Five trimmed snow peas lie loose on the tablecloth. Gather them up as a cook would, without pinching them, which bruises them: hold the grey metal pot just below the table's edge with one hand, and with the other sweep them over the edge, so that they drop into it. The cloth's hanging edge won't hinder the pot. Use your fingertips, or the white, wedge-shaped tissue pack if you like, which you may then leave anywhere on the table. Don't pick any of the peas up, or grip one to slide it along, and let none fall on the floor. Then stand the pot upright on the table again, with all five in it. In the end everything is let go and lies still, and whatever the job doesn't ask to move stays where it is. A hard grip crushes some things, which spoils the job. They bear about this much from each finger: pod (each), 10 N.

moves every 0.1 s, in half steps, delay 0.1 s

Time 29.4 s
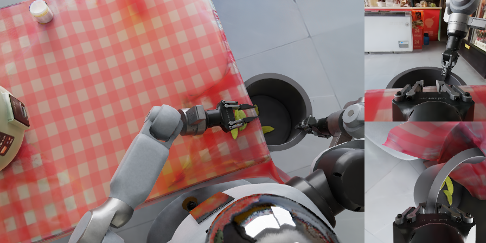C578 R592841316468594513416465542019e649687294 L554810326592536517518500402029e445759229

L462464482500494503506
L442454471500490503506e433486446
L436456463500490503511e431484442
L448456465500494503508
L452454467500494503505
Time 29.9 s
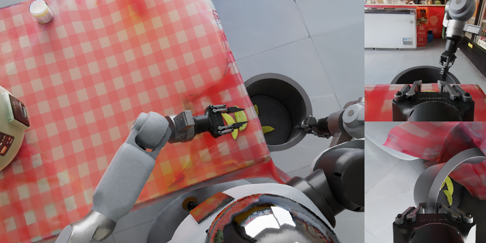C578 R592841316468594513416465542019e649687294 L543802321590539521524498403038e434756221

L468472481
L467472480501494501507
L458468472499492501507
L441466467499490504505
L468472481
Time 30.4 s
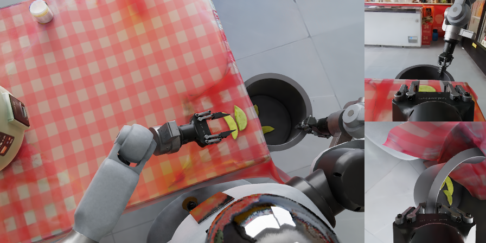C578 R592841316468594513416465542019e649687294 L531794315587541527530498405046e426753210

L469474480500496500508
L456470473499494501508
L438466470499490504505e475478439
L468474481e490490461
L469474480501496501507
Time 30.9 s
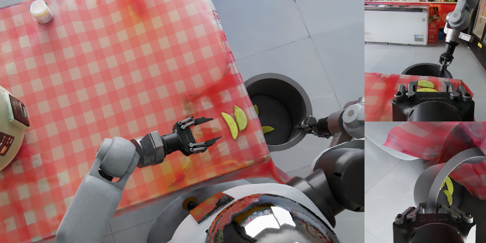C578 R592841316468594513416465542019e649687294 L520787309585543532536498407054e419748199

L454470474500494503507
L438466470499490504505
L468476481
L469476480500496503507
L456470473497494503507
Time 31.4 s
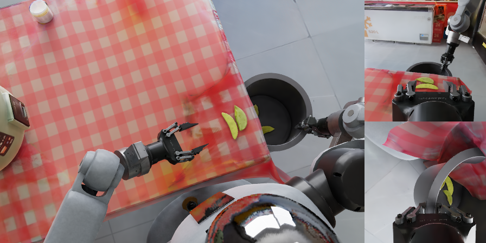C578 R592841316468594513416465542019e649687294 L511780304582544536541498409060e414742189

L439466469499490504505
L467476480e491476462
L468478479500496503508e491476465
L456470473499494501508
L444468473499492504505
